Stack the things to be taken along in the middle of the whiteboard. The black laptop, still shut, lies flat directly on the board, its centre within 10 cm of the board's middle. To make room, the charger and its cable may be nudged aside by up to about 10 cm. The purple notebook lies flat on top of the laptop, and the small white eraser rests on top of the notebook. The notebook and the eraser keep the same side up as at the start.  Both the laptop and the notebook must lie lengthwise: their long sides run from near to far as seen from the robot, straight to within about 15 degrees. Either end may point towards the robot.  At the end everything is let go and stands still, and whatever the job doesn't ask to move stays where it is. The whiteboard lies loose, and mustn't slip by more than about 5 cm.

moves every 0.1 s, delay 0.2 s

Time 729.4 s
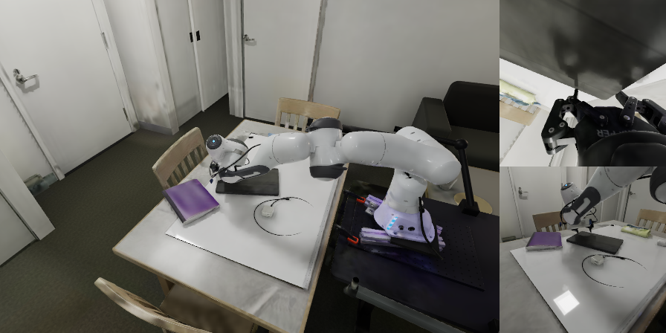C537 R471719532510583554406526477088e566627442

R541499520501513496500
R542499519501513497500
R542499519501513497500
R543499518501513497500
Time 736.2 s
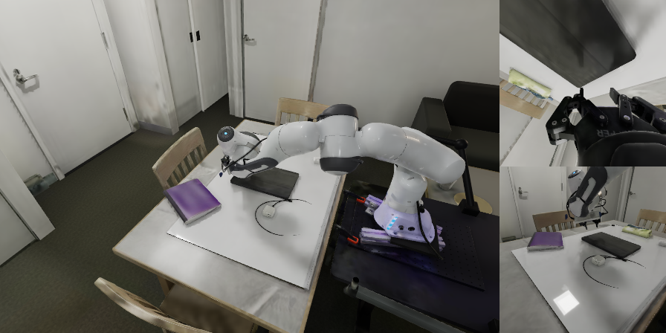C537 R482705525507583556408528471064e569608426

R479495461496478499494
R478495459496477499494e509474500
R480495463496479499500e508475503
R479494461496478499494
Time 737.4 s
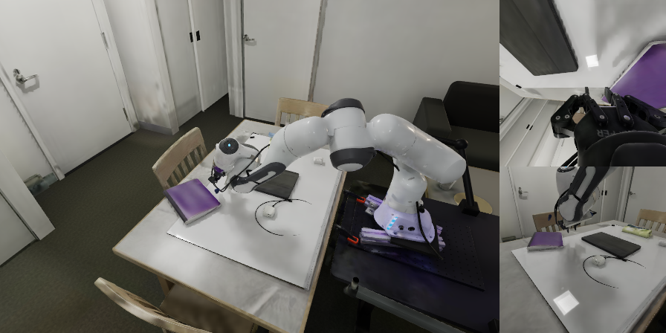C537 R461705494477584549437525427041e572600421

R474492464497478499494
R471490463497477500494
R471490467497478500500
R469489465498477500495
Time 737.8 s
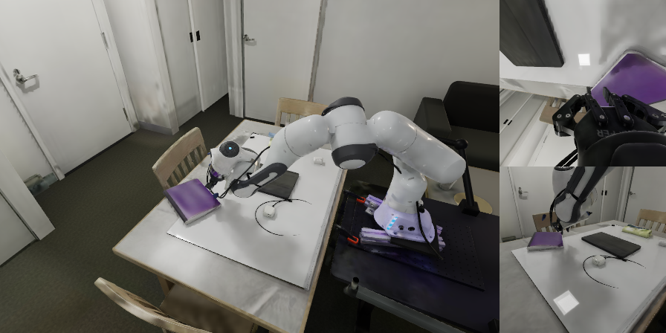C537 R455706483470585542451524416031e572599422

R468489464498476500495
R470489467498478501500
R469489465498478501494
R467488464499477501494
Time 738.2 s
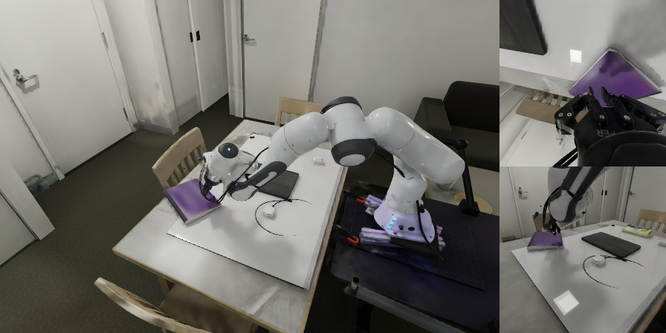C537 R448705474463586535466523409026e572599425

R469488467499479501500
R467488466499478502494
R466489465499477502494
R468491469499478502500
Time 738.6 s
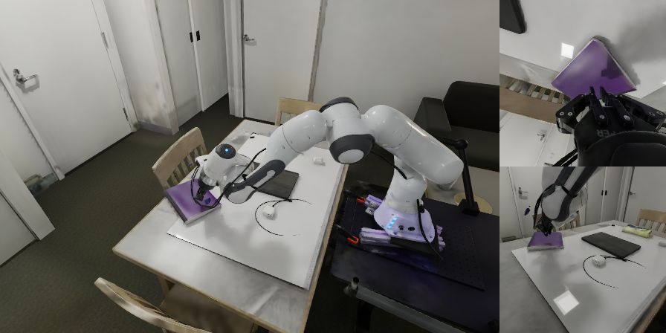C537 R441705462457587525485521403018e571600428

R465492469500478502495
R463493468500477502495
R465494471500479502500
R464495469500478502494
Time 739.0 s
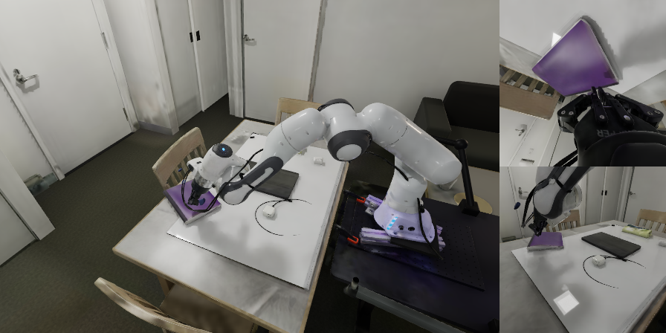C537 R434703452453587515504519402008e570603432

R463495468500477502494
R466495472500479502500
R468502477500482502500
R471510483501485503500
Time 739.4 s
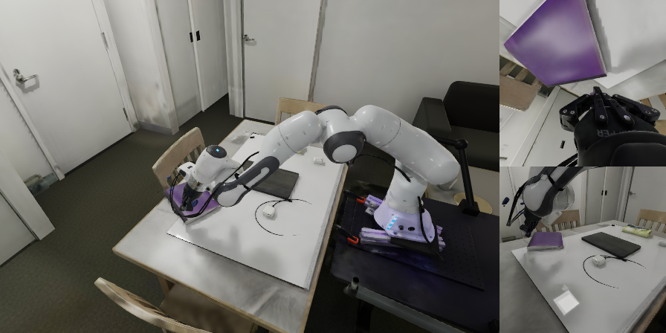C537 R427703441451587504523517404002e568609435

R476519491501489503500
R481523497501493503490
R485519501501495503498
R487514503501496503498
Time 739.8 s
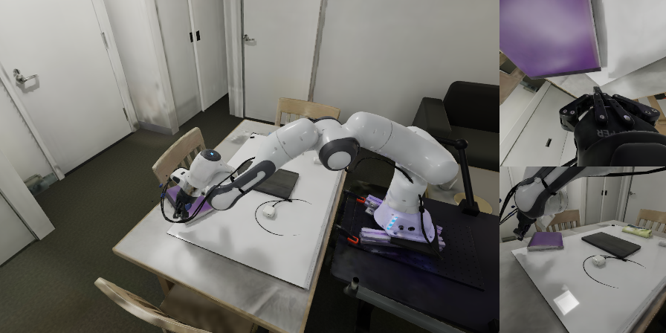C537 R423709436451587499532517407002e566618436

R488508503501496503500
R488504504501496503500
R489502504501496503500
R490501504501497502500
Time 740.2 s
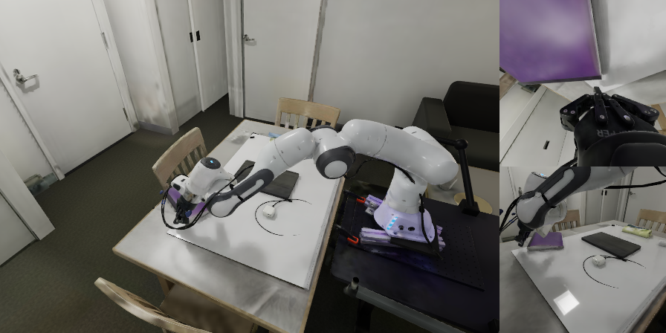C537 R422715436451587499532517407000e565625436

R493499505501497502500
R496497507501497502500
R499495508501497502500
R498493507501497502500
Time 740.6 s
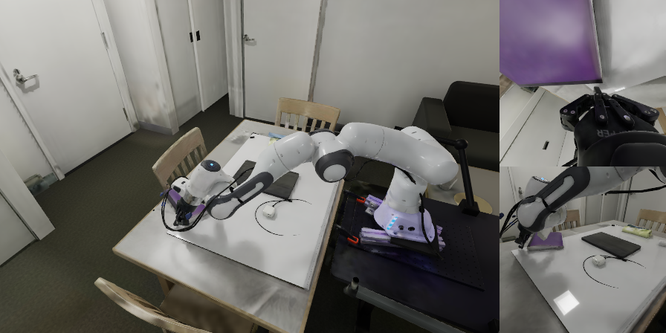C537 R422718436450587499532517407000e565628436

R498493505501497502500
R498492503501496502500
R497491502501496502500
R497491502501496502500
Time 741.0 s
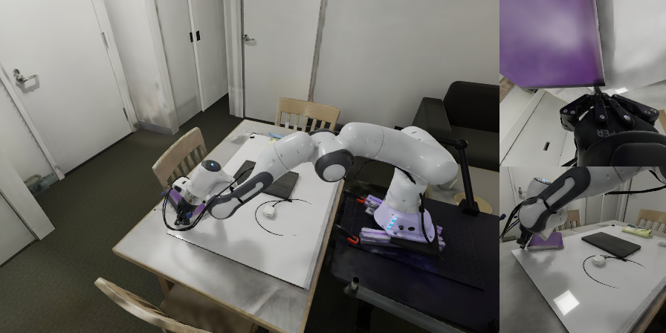C537 R422719437450587499532517407000e565628437

R497491502500497502500
R497491502500497502500
R497491502501497502500
R497491502501497502500
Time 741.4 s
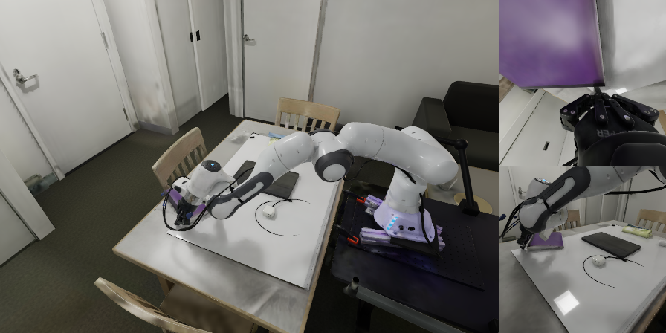C537 R422719437450587499532517407000e565628437

R497491502501496502500
R497491502501496502500
R497491502501497502500
R497491502501497502500
R497491502501497502500
R497491502501497502500
R497491502501497502500
R497491502501497502500
R498492502500497502500
R499493501
R500495501
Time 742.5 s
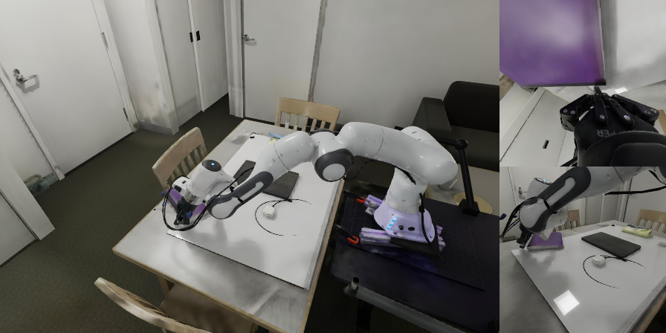C537 R421718438449586499533518408000e565628437

R501496500
R502497499
R502498499
R502498500
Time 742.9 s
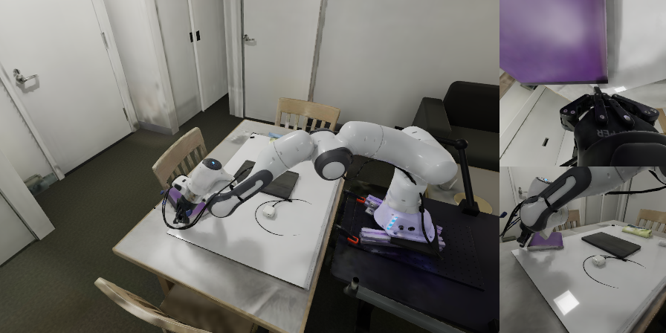C537 R421717438448586498534518408000e565628438

R502498500
R505497504501500498500
R509497508502500497500
R520497512501501490500
R530497515501502482500
R540497518501503476500
R545495519501504474500
R548496523502504474500
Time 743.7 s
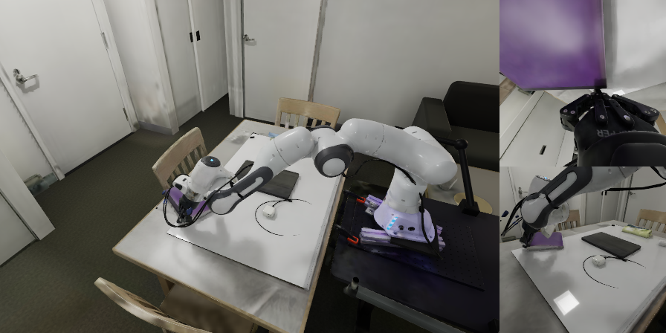C537 R427718440459591498536514408000e566624439

R549498525502505475500
R548499529503505477500
R545500532503505478500
R542499534502504482500
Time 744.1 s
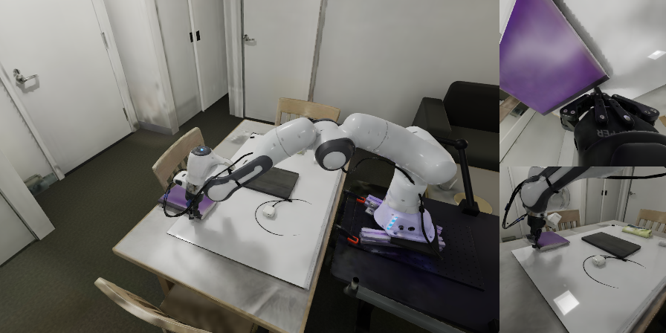C537 R440718446482598498538505407000e566619441

R538498536501503486500
R535497538501502491500
R536497540501501494500
R536496542501501496500
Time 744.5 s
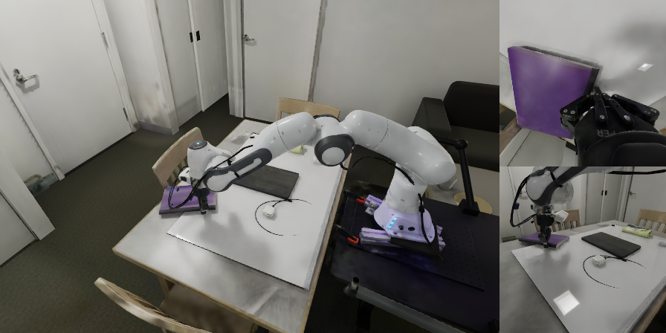C537 R450719455497600499536500407000e567616444

R535495544
R532495545
R529495545
R525495545
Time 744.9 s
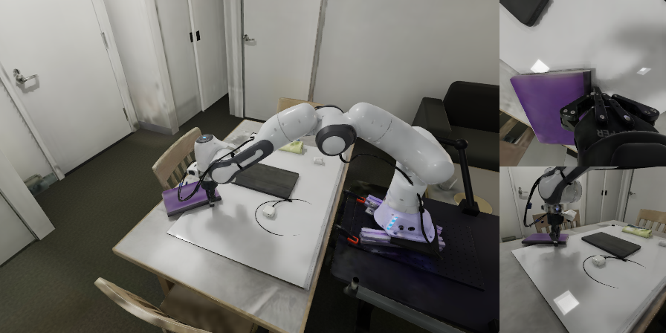C537 R458719466500600499535499406000e568610448

R522495545
R520495546
R519495546
R518492533
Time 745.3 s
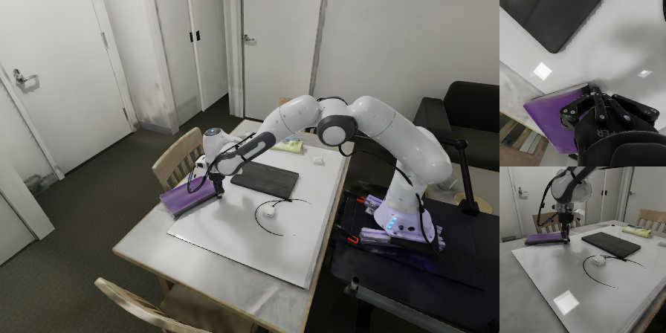C537 R465719479501600500536499407000e571605453

R517489521
R510486503504501502514
R504485490507500504500
R497486485514499506507
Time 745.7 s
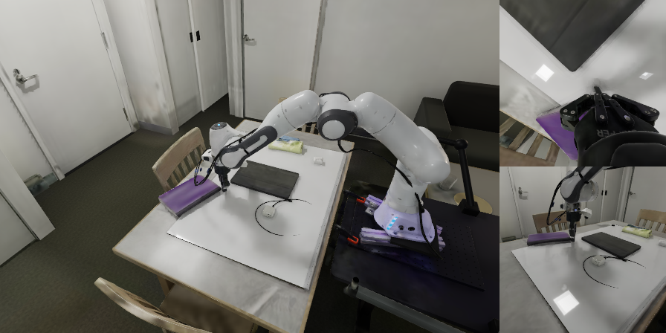C537 R469718489501600500536500407002e572602457

R493487485520499508500
R489489487524500510504
R488489489526501511507
R488489492526501511511
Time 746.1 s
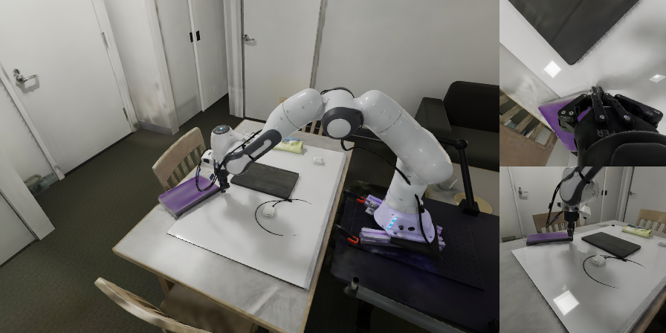C537 R466716485492599515539517410013e573597449

R487488494526502512506e499499451
R485488495525501512513e499506450
R482489496525501513507
R480491497524501513513
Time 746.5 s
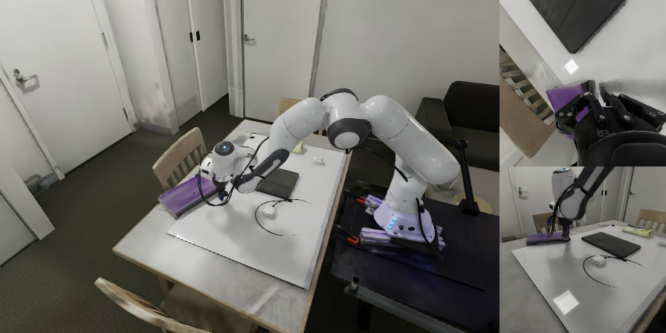C537 R463714481483592536539540417024e572596436

R479493497522501513506
R479493497519500512505
R482493499513500509500
R482492501512500509507
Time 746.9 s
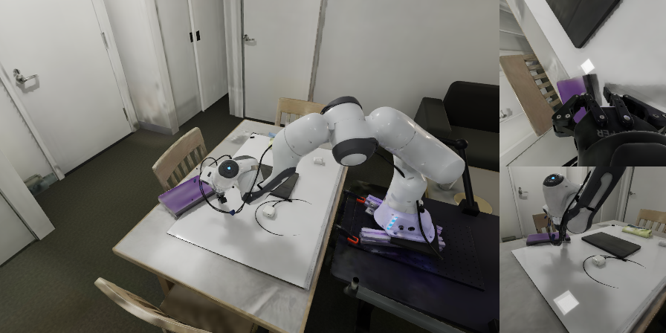C537 R460713478474578557535562430038e572600422

R481490501511501509507
R480489500512500509500
R478490496513500509500
R478491495512500509500
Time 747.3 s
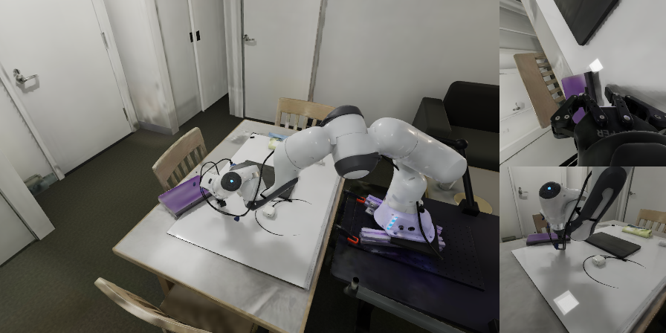C537 R459713478471571564533570437045e573605414

R479492496509500508500
R481492497506500507500
R483491499504500506500
R483489500503500506500
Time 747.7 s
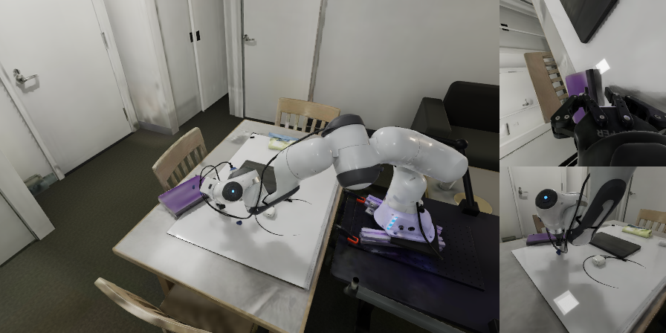C537 R457713477468566569531575442045e573608410

R484489499503500505500
R484490498503500505500
R484491497502500505500
R485491497502500505500
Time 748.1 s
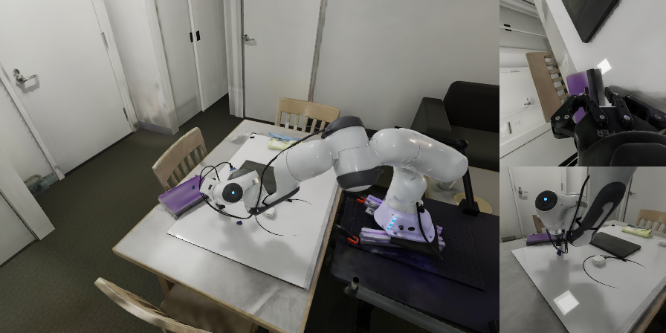C537 R457713478468565569531576443045e573609409

R485491497502500505500
R485491497502500505500
R485491497502500505500
R485491497502500505500
R487493498502500504500
R491496498502500503500
R495499500
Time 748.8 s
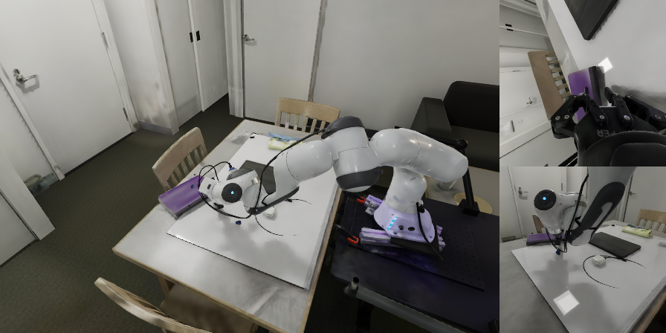C537 R455711477466564569529577444045e573610409

hold
hold
hold
hold
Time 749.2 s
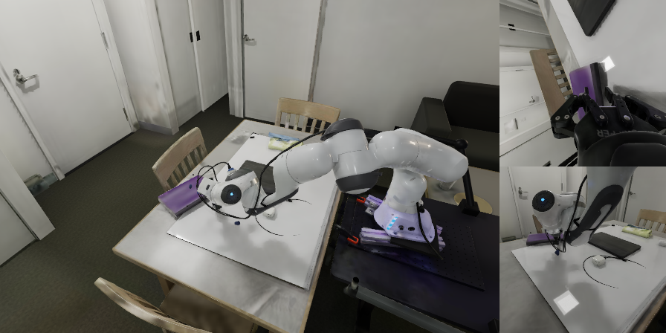C537 R453711477465562570528578445045e573611409

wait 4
R496503492500494500500
R490507485500488500500
R485510479500482500500
R485513477500479499500
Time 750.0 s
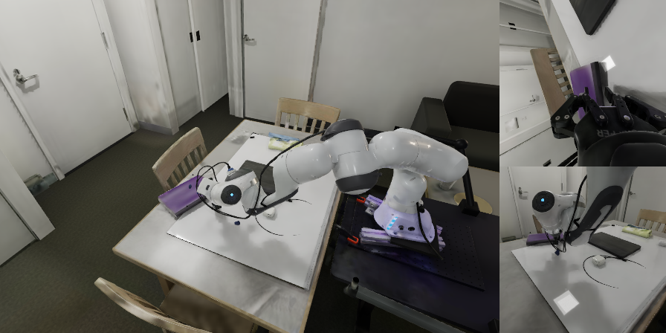C537 R451711475462562569530579446045e572612409

R485513478500478499500
R485512480500478499500
R487508490500484499500
R487504500500490498500
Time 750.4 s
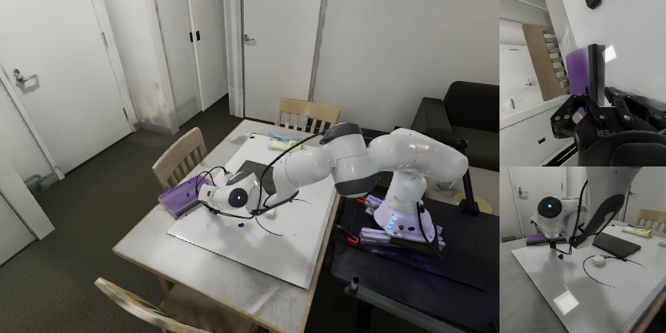C537 R446715468448561559539579453045e572615409

R487503506500494498500
R485503509500495498500
R485504510499496498500
R486504509499497498500
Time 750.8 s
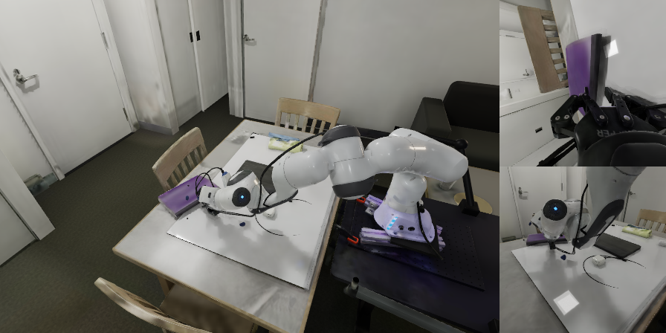C537 R444715468445561557542580456045e571617410

R487504508499497498500
R489504507499497498500
R489504506499498498500
R490505506
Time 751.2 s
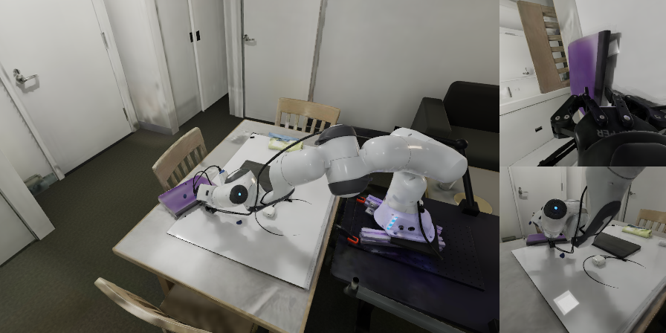C537 R440715471443560556543580457044e569619414

R492505505
R494505504
R496505503
R498505502
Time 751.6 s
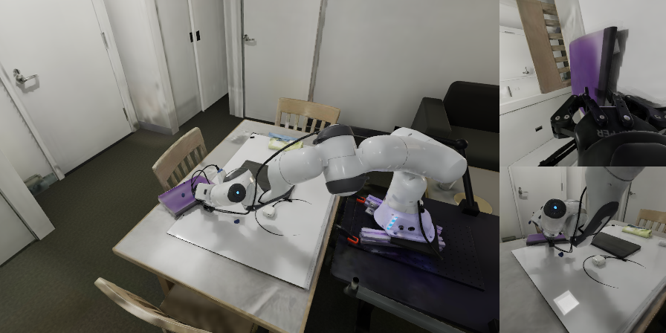C537 R438715473443560556543580457045e569620416

R498505502
R498505502
R498505502
R498505502
R499505502
R499505502
R499505502
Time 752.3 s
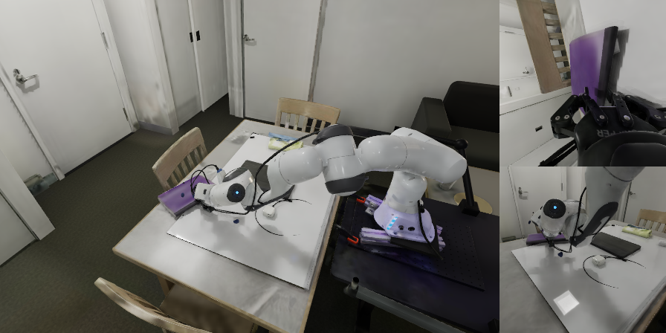C537 R438715473443560556543580457045e569620417

R500505502
R500505501
R501505501
R501505501
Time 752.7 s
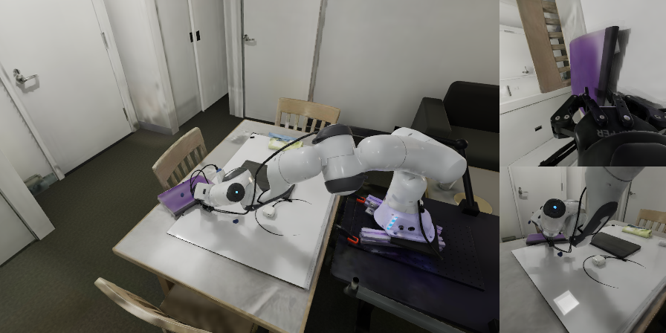C537 R437715473443561555543580458045e568620417

R501505501499499498460
R501505501499499498460
R500504502499499498460
R499500502499499499469
R499499502499499499476
